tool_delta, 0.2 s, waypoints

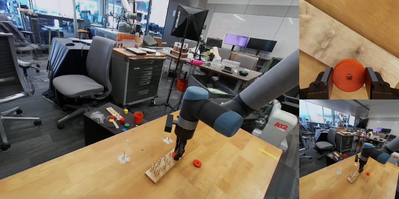R 189 471 456, 0 100 0, 21 0 98, 34. Camera 524, 7 45 89, 99 -15 0

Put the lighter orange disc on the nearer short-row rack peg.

R500500503500500500491
